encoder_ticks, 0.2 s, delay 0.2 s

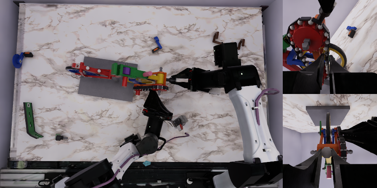R joints 6 116 105 -72 -35 103, 407 -132 171, 4 59 -81, -100 10 2, 19. L joints -61 126 58 76 -46 63, 367 -57 132, 96 -26 11, -5 -54 -84, 7. Camera 301 0 853, 8 -1 -100, 0 -100 1
2118,3371,3246,1233,1649,3225,19,1354,3480,2713,2917,1530,2770,7

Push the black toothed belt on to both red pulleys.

2118,3371,3246,1233,1649,3225,0,1352,3478,2708,2921,1528,2771,22
